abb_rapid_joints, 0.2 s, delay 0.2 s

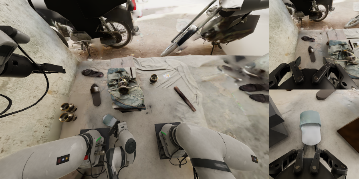R joints -23 -71 138 -132 140 158 -56, 76 130 34, 28 34 -90, 80 -60 2, 40. L joints 9 -63 3 -163 -3 128 12, 351 360 550, 49 0 -87, -1 -100 -1, 89. Camera 97 5 864, 40 -7 -91, -7 -100 5
T_ROB_R: MoveAbsJ [-23.3,-71.3,137.7,-131.6,140.5,158.1,-56.2], vmax, fine, tool0;
T_ROB_R: g_MoveTo 40.3;
T_ROB_L: MoveAbsJ [8.8,-63.4,3.2,-163.0,-2.8,127.9,11.8], vmax, fine, tool0;
T_ROB_L: g_MoveTo 89.2;

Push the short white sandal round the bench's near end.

T_ROB_R: MoveAbsJ [-22.5,-71.7,137.5,-131.5,142.0,159.2,-56.5], vmax, fine, tool0;
T_ROB_R: g_MoveTo 39.7;
